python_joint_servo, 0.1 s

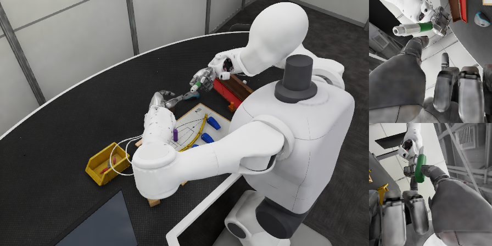R joints 85 -40 -13 62 6 56 -5, 455 -73 272, -55 78 29, -41 -56 72, 19, tips -50 -83 194, -48 -111 195, -28 -79 95, -8 -80 88, 11 -87 81. L joints 102 -62 -26 106 -31 -13 2, 459 65 283, -8 -93 -35, 95 3 -30, 39, tips -52 75 192, -51 125 193, -26 85 90, -5 87 85, 13 92 75. Camera -201 729 1111, 47 -50 -73, -73 -68 0
right.servo_j([1.476, -0.695, -0.229, 1.086, 0.100, 0.976, -0.084])
right.gripper.move(0.019)
right.move_thumb(-0.050, -0.083, 0.194)
right.move_index(-0.048, -0.111, 0.195)
right.move_middle(-0.028, -0.079, 0.095)
right.move_ring(-0.008, -0.080, 0.088)
right.move_little(0.011, -0.087, 0.081)
left.servo_j([1.777, -1.074, -0.447, 1.855, -0.541, -0.227, 0.033])
left.gripper.move(0.039)
left.move_thumb(-0.052, 0.075, 0.192)
left.move_index(-0.051, 0.125, 0.193)
left.move_middle(-0.026, 0.085, 0.090)
left.move_ring(-0.005, 0.087, 0.085)
left.move_little(0.013, 0.092, 0.075)

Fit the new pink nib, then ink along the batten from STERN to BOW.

right.servo_j([1.654, -0.578, -0.424, 0.977, -0.263, 1.042, 0.245])
right.gripper.move(0.000)
right.move_index(-0.048, -0.110, 0.195)
left.servo_j([1.825, -1.074, -0.492, 1.834, -0.710, -0.175, 0.026])
left.gripper.move(0.042)
left.move_index(-0.051, 0.124, 0.192)
